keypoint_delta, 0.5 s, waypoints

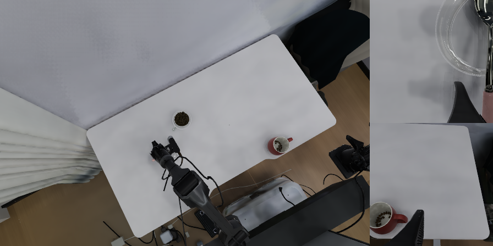R 682 973 182, -37 64 68, 87 -3 50, 100. L -116 1299 124, -5 100 5, 52 7 -85, 36. Camera 1335, 0 98 22, 100 0 0

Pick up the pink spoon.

L500502500481496531518502469
